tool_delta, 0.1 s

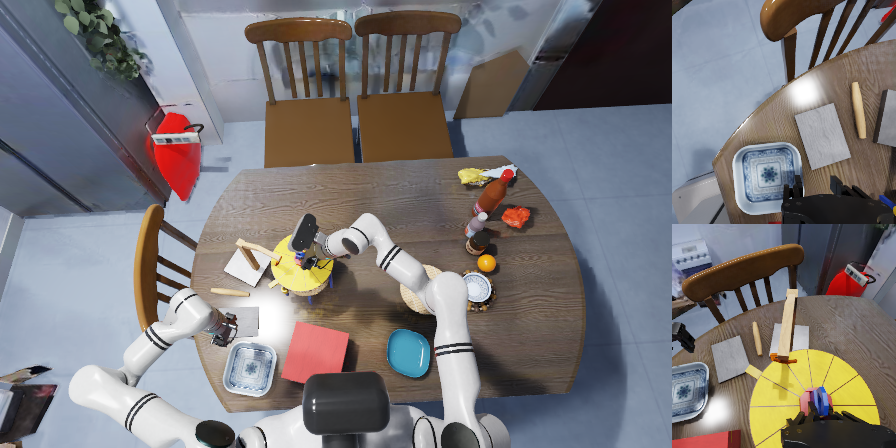R -109 1061 381, -46 87 16, 35 1 94, 12. L -316 1132 183, 0 100 0, 28 0 96, 42. Camera 1302, -2 91 41, 100 2 0

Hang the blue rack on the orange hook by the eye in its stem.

R516496504497501503488 L500500500500500500501
